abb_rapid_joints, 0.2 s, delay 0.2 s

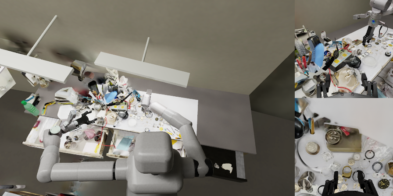R joints 66 -4 -75 -46 139 27 -78, 508 26 37, 14 -3 -99, -22 -98 0, 43. L joints -5 93 38 -74 -84 -25 -65, 406 428 204, 58 -75 -31, -79 -61 0, 68. Camera -112 37 1357, 50 -1 -87, -3 -100 0
T_ROB_R: MoveAbsJ [65.5,-4.1,-75.1,-46.3,139.3,27.2,-78.4], vmax, fine, tool0;
T_ROB_R: g_MoveTo 42.7;
T_ROB_L: MoveAbsJ [-4.8,92.6,38.5,-73.7,-83.9,-24.8,-64.5], vmax, fine, tool0;
T_ROB_L: g_MoveTo 68.2;

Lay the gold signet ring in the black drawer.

T_ROB_R: MoveAbsJ [65.4,-4.5,-75.3,-45.5,139.0,27.7,-77.6], vmax, fine, tool0;
T_ROB_R: g_MoveTo 43.7;
T_ROB_L: g_MoveTo 69.0;
